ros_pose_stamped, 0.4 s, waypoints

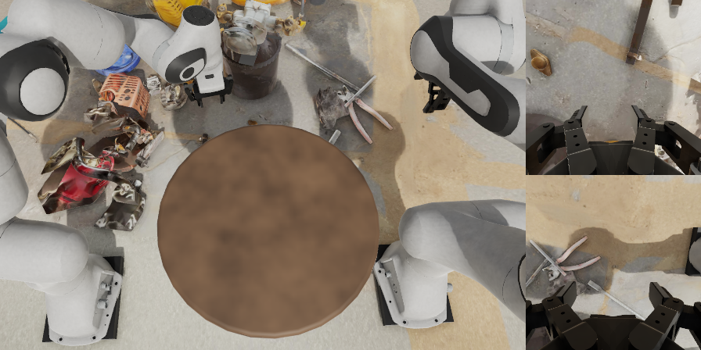R 333 -416 329, 1 0 -100, -100 -2 -1, 85. L 492 95 104, 2 3 -100, -20 98 2, 50. Camera -206 -15 1093, 41 -3 -91, -5 -100 1
right_pose: {position: {x: 0.3334, y: -0.4164, z: 0.3291}, orientation: {x: -0.715, y: 0.699, z: -0.006, w: 0.003}}
right_gripper: {position: 0.0850}
left_pose: {position: {x: 0.4923, y: 0.0948, z: 0.1036}, orientation: {x: -0.102, y: 0.995, z: 0.012, w: 0.009}}
left_gripper: {position: 0.0502}

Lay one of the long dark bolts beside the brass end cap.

left_pose: {position: {x: 0.5466, y: 0.1363, z: 0.1113}, orientation: {x: 0.076, y: 0.997, z: 0.002, w: -0.002}}
